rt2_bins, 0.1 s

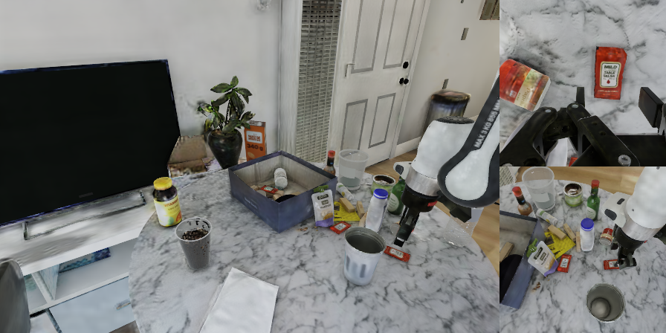R 402 -98 63, 10 0 -100, -16 99 -1, 57. Camera 268 608 587, 65 -62 -45, -70 -71 -2

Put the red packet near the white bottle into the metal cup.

0 128 128 128 128 128 128 90
